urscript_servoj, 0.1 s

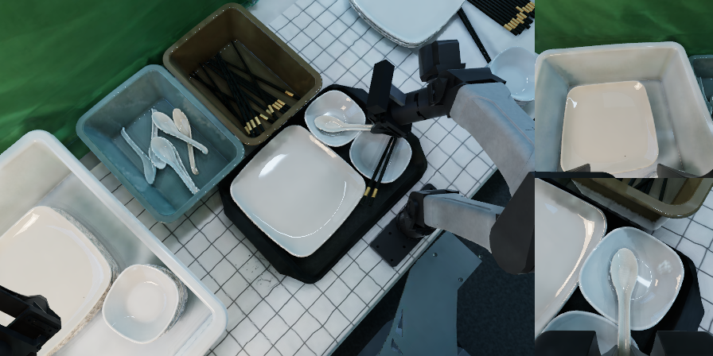R joints -40 70 40 -46 -33 -68, 198 -387 55, 50 29 -82, 52 -85 1, 12. L joints -1 75 79 -47 0 0, 341 290 253, 74 -2 -67, -3 -100 0, 73. Camera 149 3 778, 18 -19 -97, -70 -71 1
servoj([-0.6951, 1.2267, 0.6919, -0.8102, -0.5758, -1.1812]) # right
rq_move(214) # right
servoj([-0.0200, 1.3045, 1.3825, -0.8128, 0.0071, 0.0072]) # left
rq_move(2) # left

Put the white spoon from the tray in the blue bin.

servoj([-0.6951, 1.2147, 0.7223, -0.8468, -0.5759, -1.1813]) # right
rq_move(255) # right
